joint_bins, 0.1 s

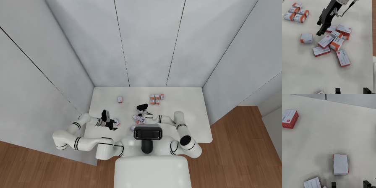R joints 60 117 -142 -79 -157 -72 252, 385 22 74, 48 14 -86, 28 -96 0, 57. L joints -10 -46 128 98 56 49 -97, 245 264 158, 12 -52 -84, -97 -23 1, 49. Camera -159 16 1396, 50 2 -87, -1 -100 -2

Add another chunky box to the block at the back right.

135 127 123 133 134 131 136 254 130 128 127 128 127 129 130 213
